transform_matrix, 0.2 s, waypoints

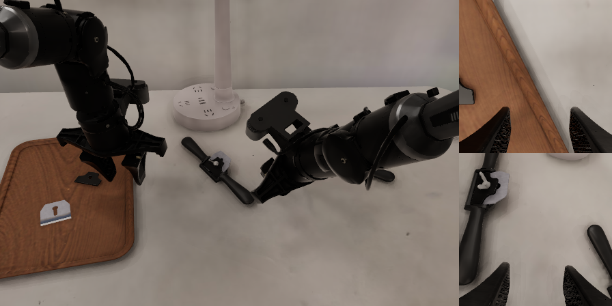R 457 -103 54, 65 26 -71, 59 -77 26, 41. L 449 140 50, 10 -9 -99, -24 -97 6, 44. Camera -5 -20 468, 77 -1 -64, -1 -100 0
right matrix: 0.479 0.588 0.652 0.457 0.585 -0.767 0.262 -0.103 0.654 0.256 -0.712 0.054; gripper: 0.041
left matrix: 0.965 -0.242 0.104 0.449 -0.233 -0.968 -0.092 0.140 0.123 0.064 -0.990 0.050; gripper: 0.044

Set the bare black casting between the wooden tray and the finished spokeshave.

right matrix: 0.562 0.701 0.438 0.479 0.723 -0.674 0.151 -0.178 0.401 0.232 -0.886 0.056; gripper: 0.042
left matrix: 0.995 0.061 0.075 0.431 0.064 -0.997 -0.038 0.198 0.073 0.043 -0.996 0.059; gripper: 0.047
